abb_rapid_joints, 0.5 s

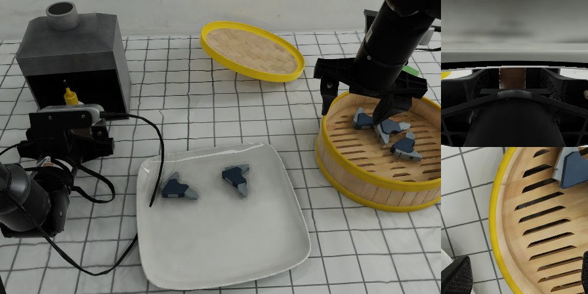R joints 19 119 -105 1 67 33, 444 -132 113, 19 9 -98, -20 -97 -12, 69. L joints -1 128 -49 0 -63 -1, 509 301 38, 98 1 -22, -1 100 0, 73. Camera -4 67 527, 68 -1 -74, -3 -100 -1
T_ROB_R: MoveAbsJ [18.6,119.2,-104.9,1.3,67.1,33.2], vmax, fine, tool0;
T_ROB_R: g_MoveTo 69.4;
T_ROB_L: MoveAbsJ [-1.4,127.7,-49.3,0.0,-62.6,-1.0], vmax, fine, tool0;
T_ROB_L: g_MoveTo 73.3;

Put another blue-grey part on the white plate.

T_ROB_R: MoveAbsJ [11.7,120.0,-104.7,-7.5,68.1,-4.1], vmax, fine, tool0;
T_ROB_R: g_MoveTo 70.7;
T_ROB_L: g_MoveTo 73.7;
